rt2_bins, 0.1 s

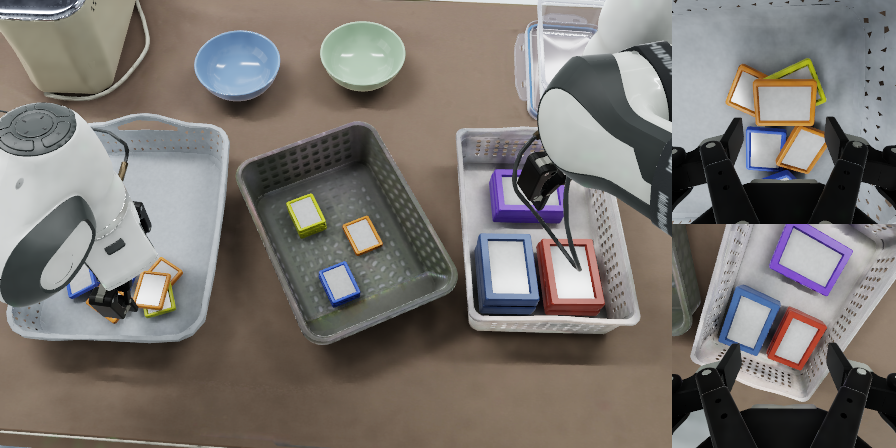R 453 -238 170, 0 -1 -100, 47 -88 0, 77. L 351 297 42, 1 1 -100, -100 6 -1, 70. Camera 11 -2 858, 48 4 -88, 8 -100 -1

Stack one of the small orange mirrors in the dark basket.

0 128 128 128 128 128 128 31 128 128 126 128 128 128 49
